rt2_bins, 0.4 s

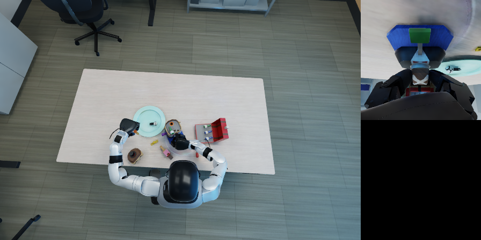R 298 46 76, 69 37 -62, -48 88 0, 23, tips -9 67 130, -10 96 128, -47 41 57. L 289 298 197, -2 0 -100, 89 -45 -2, 18, tips 2 71 121, 2 97 128, 45 46 56. Camera 65 16 1132, 32 1 -95, 8 -100 1

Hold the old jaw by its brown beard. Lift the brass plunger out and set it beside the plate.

0 128 128 128 128 128 128 255 128 128 128 128 128 128 128 128 128 123 142 95 128 127 143 255 128 128 128 128 128 128 128 128 128
